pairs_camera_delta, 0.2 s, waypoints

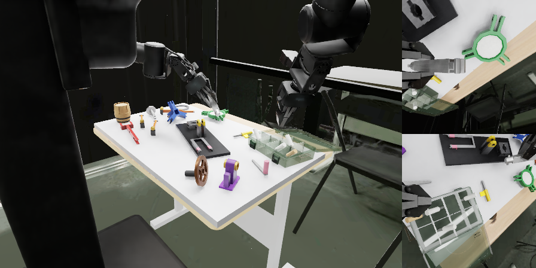R 241 -41 762, -15 68 72, 99 4 17, 0. L 44 -127 1023, 63 72 28, 77 -54 -35, 20. Camera 402, 0 -92 -40

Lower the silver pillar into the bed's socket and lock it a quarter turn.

R: rotation rx=-0.1 ry=-0.1 rz=+0.0 | L: position x=-11 y=-4 z=-6 rotation rx=+7.5 ry=+5.9 rz=+0.1 grip=-20
